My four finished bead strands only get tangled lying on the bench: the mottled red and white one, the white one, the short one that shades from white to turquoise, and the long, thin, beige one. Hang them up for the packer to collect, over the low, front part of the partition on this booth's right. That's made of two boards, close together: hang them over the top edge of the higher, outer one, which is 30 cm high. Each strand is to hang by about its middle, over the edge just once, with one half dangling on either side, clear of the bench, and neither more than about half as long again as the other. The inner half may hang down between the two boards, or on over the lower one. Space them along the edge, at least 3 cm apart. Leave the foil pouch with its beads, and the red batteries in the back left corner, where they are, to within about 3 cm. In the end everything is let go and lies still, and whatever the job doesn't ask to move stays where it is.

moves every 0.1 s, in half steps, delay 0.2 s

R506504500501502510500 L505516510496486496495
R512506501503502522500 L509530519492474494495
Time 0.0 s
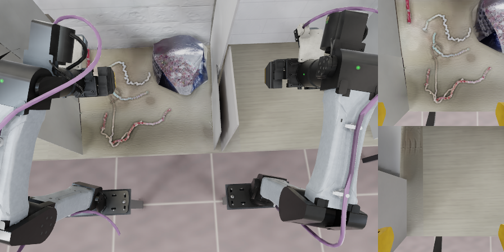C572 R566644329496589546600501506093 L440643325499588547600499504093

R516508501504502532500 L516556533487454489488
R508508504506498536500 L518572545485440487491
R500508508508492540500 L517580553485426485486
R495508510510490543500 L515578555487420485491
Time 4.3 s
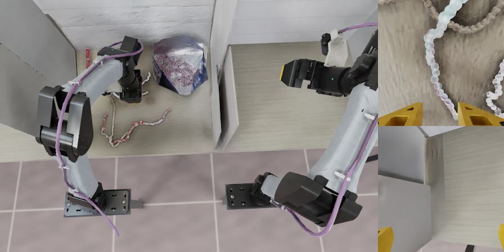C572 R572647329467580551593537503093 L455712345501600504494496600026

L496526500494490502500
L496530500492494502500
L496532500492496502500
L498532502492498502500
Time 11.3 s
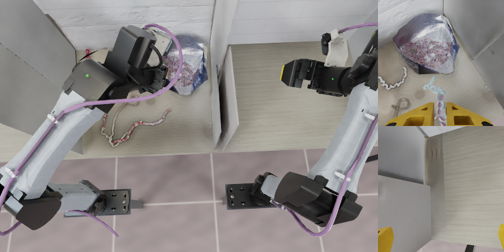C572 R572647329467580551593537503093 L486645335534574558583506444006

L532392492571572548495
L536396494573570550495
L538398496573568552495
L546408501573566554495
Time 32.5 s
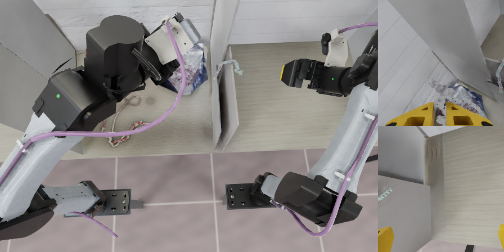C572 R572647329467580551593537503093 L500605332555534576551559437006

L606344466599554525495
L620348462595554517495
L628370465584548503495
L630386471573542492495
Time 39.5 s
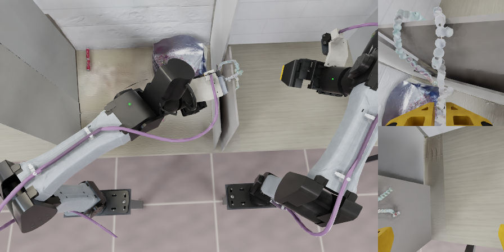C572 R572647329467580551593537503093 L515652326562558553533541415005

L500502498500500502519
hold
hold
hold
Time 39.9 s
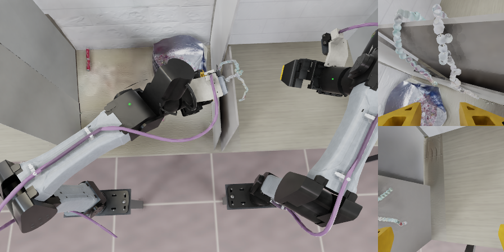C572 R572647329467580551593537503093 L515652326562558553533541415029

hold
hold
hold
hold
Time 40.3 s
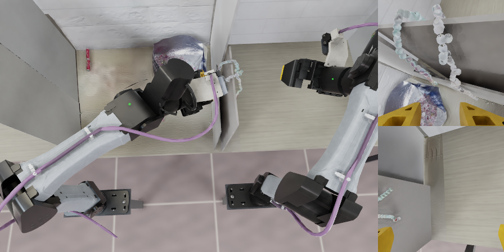C572 R572647329467580551593537503093 L515652326562558553533541415029

hold
L467490486
L438480471498496500500
L410490465486472493500
L393508470475446487500
L409542487461424482500
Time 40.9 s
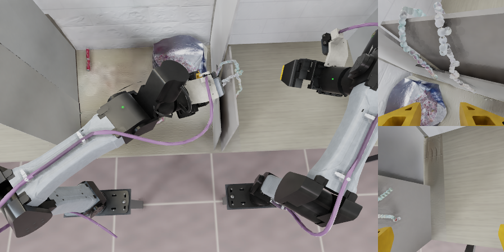C572 R572647329467580551593537503093 L507647321562556555539539417029

L424570504453412483500
L439582515449404481500
L445584517449402481500
L445586519449398481500
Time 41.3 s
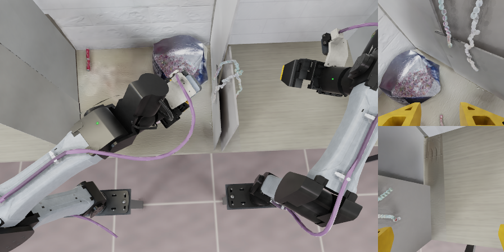C572 R572647329467580551593537503093 L497651320546562564572516432029

L445588519449396483500
L445578517453396481500
L447562515457396480500
L447558515459396480500
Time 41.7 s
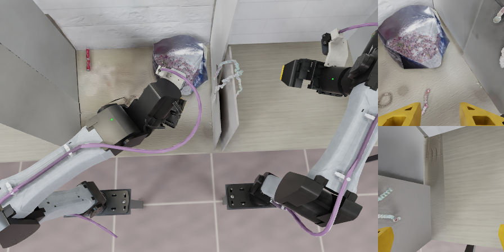C572 R572647329467580551593537503093 L491662322525574563594497465029

L445562513457396482500
L439566513455396484500
L438568507453396483500
L440570501451400483500
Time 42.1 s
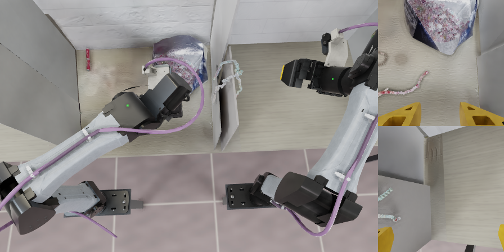C572 R572647329467580551593537503093 L485670325505585553596481521029

L446570495449402481500
L451576489447402481500
L453578485447404479500
L455588478447404477500
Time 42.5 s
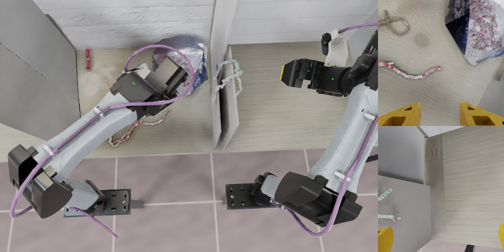C572 R572647329467580551593537503093 L478677328497593537576478562029

L457596474447406475500
L464620460455418476500
L471648446461430474500
L487634447477454481500
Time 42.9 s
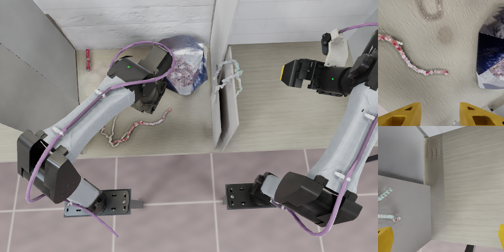C572 R572647329467580551593537503093 L472688328500598518536483592029

L500596464493472482500
L511544491505486486500
L510516501507492490500
L506502500502496494500
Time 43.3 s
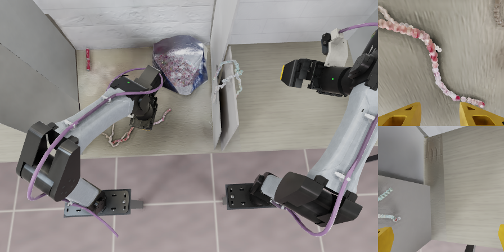C572 R572647329467580551593537503093 L469707320505600509518491598029

L499504490
L493508484492498502500
L491510479492498504500
L491508481492498504500
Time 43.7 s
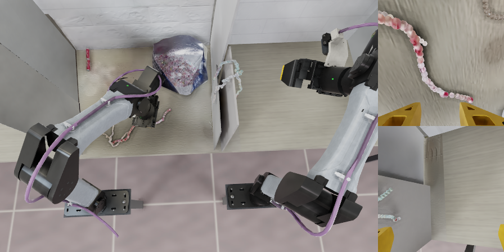C572 R572647329467580551593537503093 L471706323508599513516486598029

L491508481492498504500
L493504488494500504500
L493504488
L495502490
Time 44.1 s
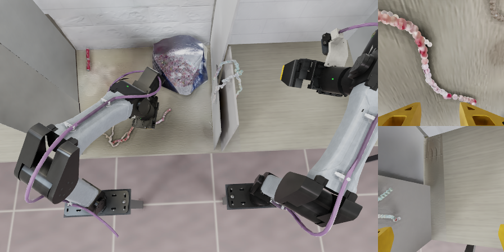C572 R572647329467580551593537503093 L470707322508599512515487598029

L496502494
L498502498
L498500500
hold
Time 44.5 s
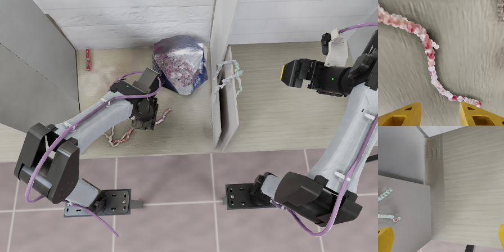C572 R572647329467580551593537503093 L470707320506599510515489598029

hold
L496518500496500502500
L492532500490498505500
L494534498490498505500
L494542498488500507500
L496542500488500507500
L498540502488498507500
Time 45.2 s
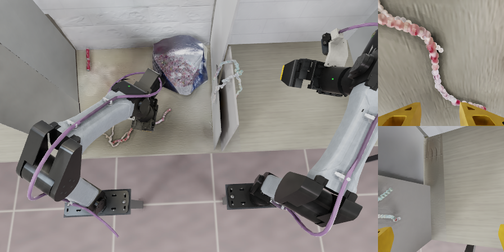C572 R572647329467580551593537503093 L469710320505600507515493599029

L498536504490498505500
L500528506492498504500
L501522510
L503522510496498504500
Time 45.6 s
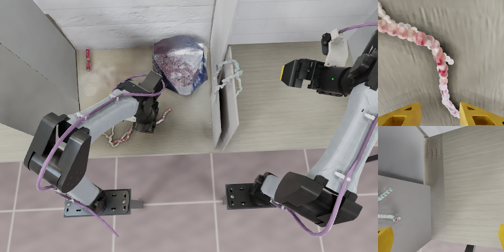C572 R572647329467580551593537503093 L468714318501600501516499599029

L503522512496500504500
L503524512494498504500
L505524514496498504500
L505520516
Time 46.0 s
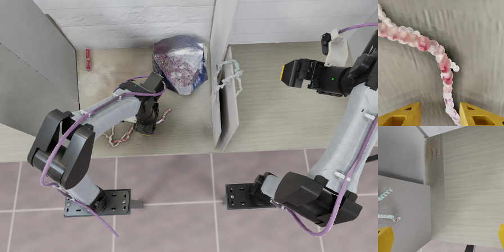C572 R572647329467580551593537503093 L468717318499600498516502599029

L505514514498498502470
L505514514498498500470
L503514512498498502488
L503514510498500502495
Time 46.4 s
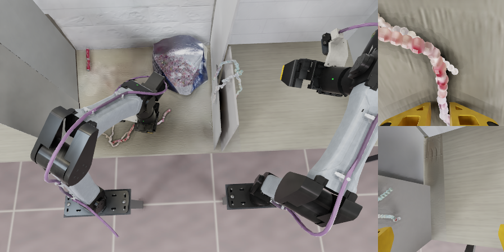C572 R572647329467580551593537503093 L468717318499600498515502599005

L503514510498500502495
L503512510500498500495
L503512510
L503514510
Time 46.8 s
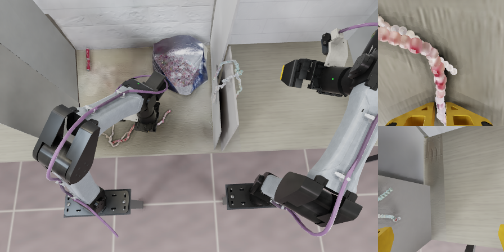C572 R572647329467580551593537503093 L468717318498600496515504599005

L503514510
L503512510
L503512510
L503512510
L503512510
L503512510
L500476508514510495495
L498438508527520491495
L496396508541536486495
L493360510555546483495
L493348512563556487495
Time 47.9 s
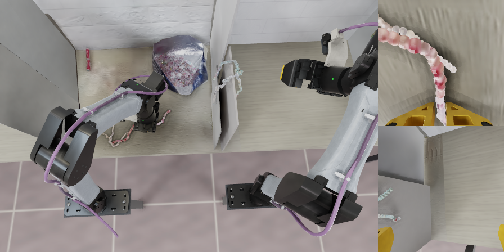C572 R572647329467580551593537503093 L469709319504600506523493597005

L492358508562562497495
L492368506562568507495
L492372502563572515495
L496368500565574522495
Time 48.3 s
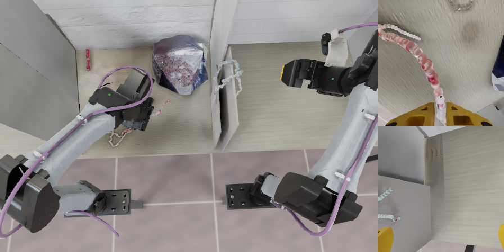C572 R572647329467580551593537503093 L469689321516594531542465584005

L500362504569576526495
L506358508570576530495
L509354513572576532495
L509356511574576534495
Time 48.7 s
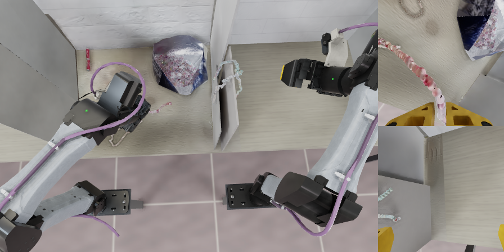C572 R572647329467580551593537503093 L469672319523585548570452552005

L510358509576574536495
L512358507578574538495
L516354507580574536495
L518352509580572534495
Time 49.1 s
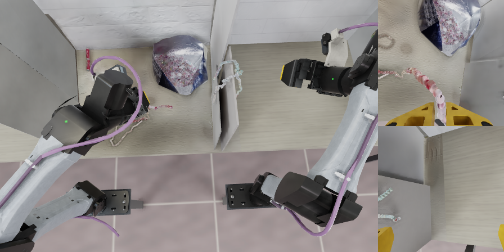C572 R572647329467580551593537503093 L471655320532573560590457503005

L520350507578570530495
L522364503569562522495
L518378503561552515495
L514404501548536507495
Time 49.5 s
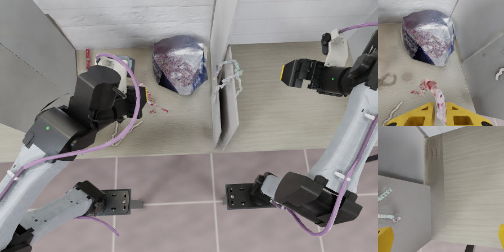C572 R572647329467580551593537503093 L473642321541564566591477466005

L510420501538524498495
L510430501530514494495
L508432502529510490495
L506432502527508487495
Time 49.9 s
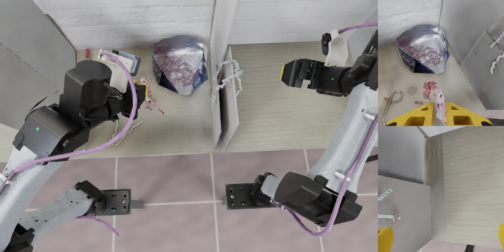C572 R572647329467580551593537503093 L474640320544562565588485455005

L506432502527506487495
L506436502525504487495
L504450504521502489495
L506470504512502493495
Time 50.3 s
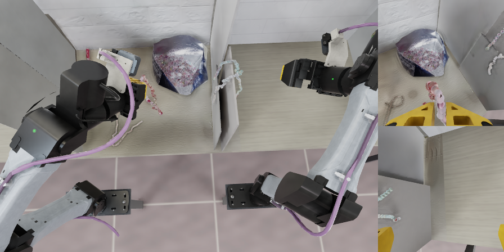C572 R572647329467580551593537503093 L474634320547555569586486452005

L506490504
L504502504
L502506502
L502508502
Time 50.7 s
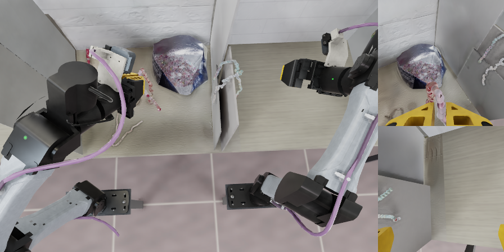C572 R572647329467580551593537503093 L475630321550550571586486450005

L500508502
L500508502
L500508502
L500508502
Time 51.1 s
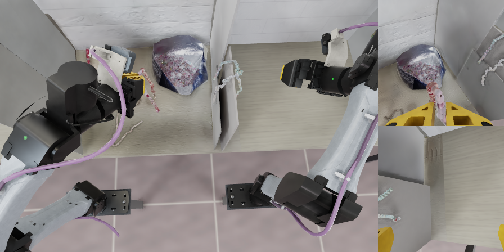C572 R572647329467580551593537503093 L475630321550550571585486450005

L500508502
L500508500
L500506500
L498506500
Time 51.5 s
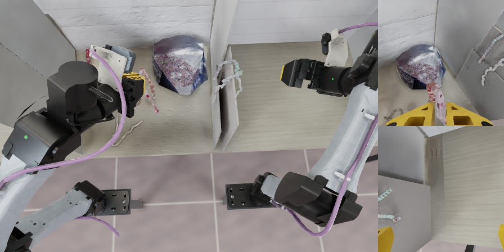C572 R572647329467580551593537503093 L475631321550550571585486450005

L498506500
L498504500
L500504500
L500504500
L500504498
L498504498
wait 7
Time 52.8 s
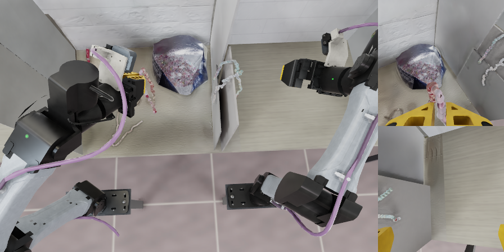C572 R572647329467580551593537503093 L475631321550551571586486450005

hold
hold
hold
hold
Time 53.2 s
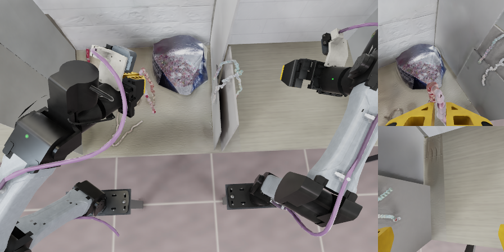C572 R572647329467580551593537503093 L475631321549551571586486450005

hold
hold
hold
hold
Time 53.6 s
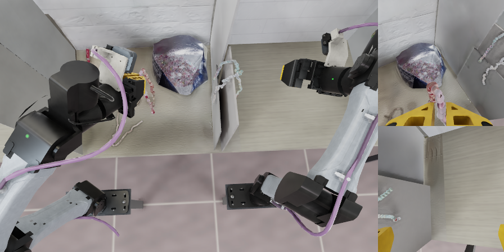C572 R572647329467580551593537503093 L475631321549551570586486450005

hold
hold
hold
hold
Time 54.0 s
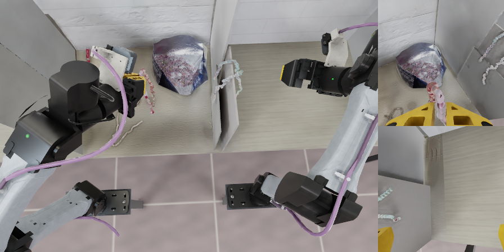C572 R572647329467580551593537503093 L475631321549551570586486450005

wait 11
L518474501516506509495
L534450502529514518495
L556414499553526529495
L570380504570530536495
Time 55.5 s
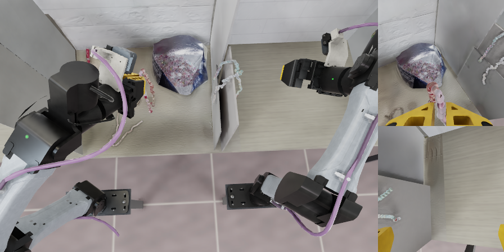C572 R572647329467580551593537503093 L477631320550551570584489447005

L576362508584532541495
L577354512590532541495
L575354514594532543495
L577354512594532543495
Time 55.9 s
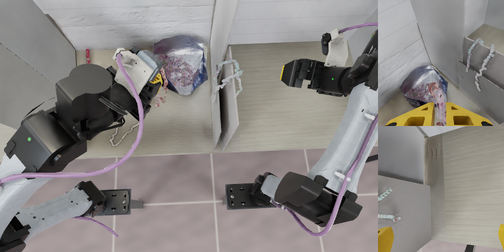C572 R572647329467580551593537503093 L489616317558538572570523432005

L580352506596534543495
L584352503596536543495
L594356501596536539495
L608362496594538537495
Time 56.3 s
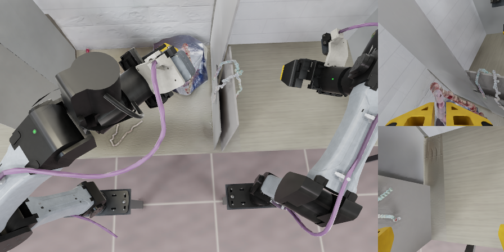C572 R572647329467580551593537503093 L502594318567518572544568442005

L624382495587538529495
L637400493577538520495
L638428496564532509495
L640442498552528499495
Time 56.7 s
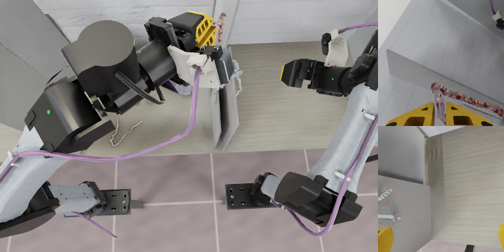C572 R572647329467580551593537503093 L517580319576505564525590464005

L616458496538522492495
L594462497529516486495
L556464493521512485495
L531460490517508485495
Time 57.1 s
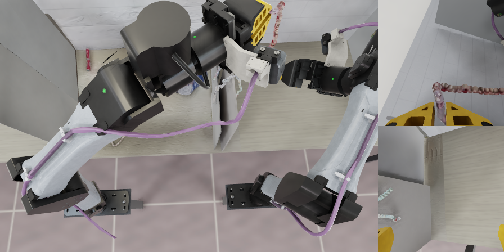C572 R572647329467580551593537503093 L536578321583497555518596478005

L517460487513506487495
L513464489511506487495
L513470489509506488495
L515474489509504490495
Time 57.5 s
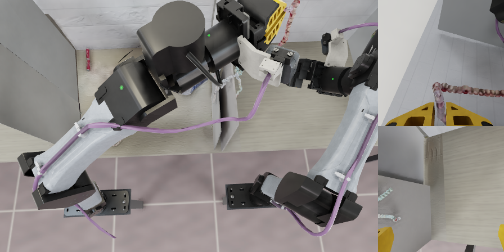C572 R572647329467580551593537503093 L538576321584493554520596481005

L513480491506504492495
L512490495504502496495
L508500502
L506506504
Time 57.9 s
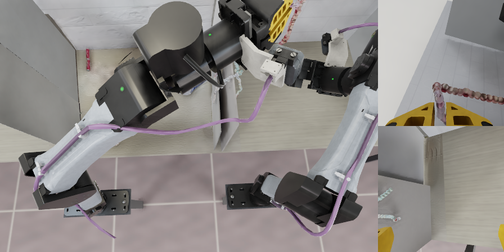C572 R572647329467580551593537503093 L539572319585487552524596484005

L504506502
L500504502
hold
hold
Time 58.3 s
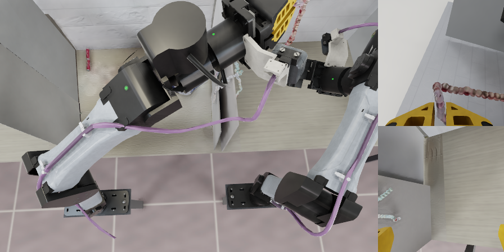C572 R572647329467580551593537503093 L540572319585487552524596484005

hold
hold
hold
L494538496489500511495
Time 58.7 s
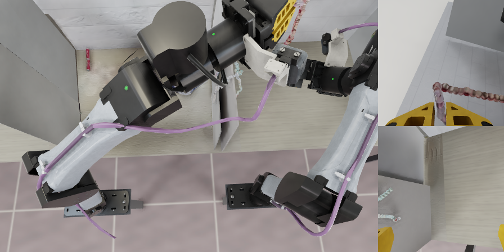C572 R572647329467580551593537503093 L540572319585487552524596484005

L490574493483500523495
L483632487470502538495
L471664478459502550495
L451662471449498545495
L440650471444494539495
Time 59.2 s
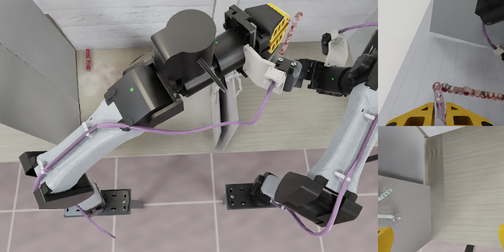C572 R572647329467580551593537503093 L540590320585507552508596475005

L425640474436486529495
L415632479431478520495
L403618483428470506495
L390604488426462496495
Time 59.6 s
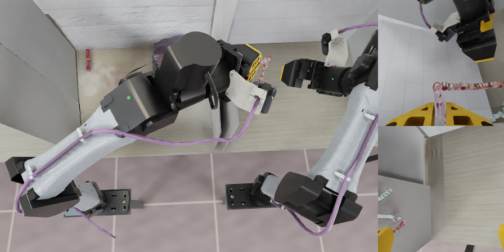C572 R572647329467580551593537503093 L532614316578538549492584446005

L384594490431456484495
L389584486433454476495
L407590485439454475495
L426590490446456471495
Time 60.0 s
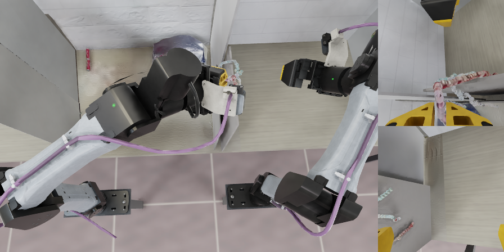C572 R572647329467580551593537503093 L518629316570552550505565425005

L454600493450460469495
L474606499454462467495
L504600500458466464495
L526590503462468462495
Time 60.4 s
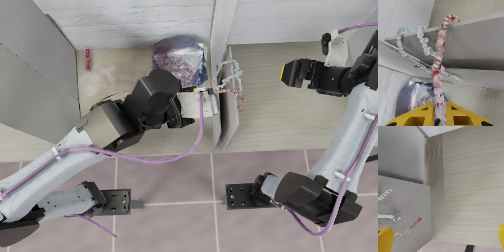C572 R572647329467580551593537503093 L509651314564560549528540413005

L536564504470474462495
L544546504476480467495
L534528504483486475495
L520516501489492483495
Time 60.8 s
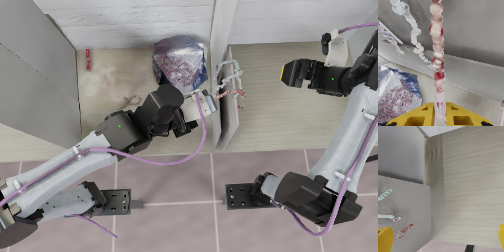C572 R572647329467580551593537503093 L512661315565558548542525413005

L506508498493494490495
L500510496494496494495
L498514496494498498495
L496516494494498498495
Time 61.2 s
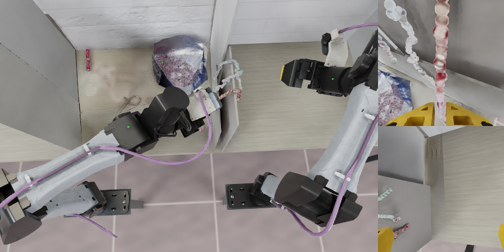C572 R572647329467580551593537503093 L515661315567556549546520414005

L496514494494498500495
L496512494
L498504496
hold
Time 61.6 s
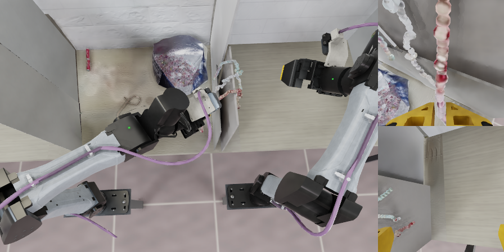C572 R572647329467580551593537503093 L515663315567556548548518414005

hold
hold
hold
hold
